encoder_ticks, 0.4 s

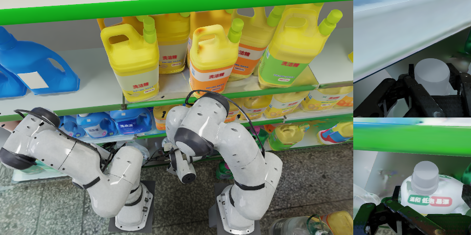R joints 59 37 -1 -145 -140 127 2, 318 69 -70, 75 23 -62, 28 -96 -2, 88. L joints 72 56 -7 -139 -92 117 13, 325 392 -100, 83 -43 -35, -46 -89 0, 50. Camera -183 47 1138, 49 1 -87, 3 -100 1
2721,2473,2041,397,450,3489,2068,88,2871,2681,1964,472,1000,3381,2193,50

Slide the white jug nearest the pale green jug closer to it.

2721,2473,2041,397,450,3489,2068,88,2871,2685,1962,475,998,3378,2195,88
